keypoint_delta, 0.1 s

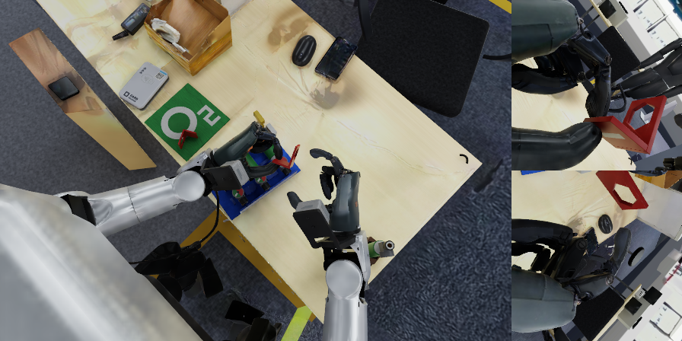R 92 632 192, -74 28 62, 40 -54 74, 61, tips 23 84 132, 2 170 142, -23 94 76, -48 99 82, -69 120 74. L 48 655 225, 94 11 -31, -32 51 -80, 1, tips 20 -69 82, 7 -122 130, -18 -102 65, -33 -120 76, -54 -128 64. Camera 901, 0 95 30, 100 0 0

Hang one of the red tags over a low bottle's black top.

R492497520497503495501497504t500501500i500499500 L500500500501498504498502497t500501500
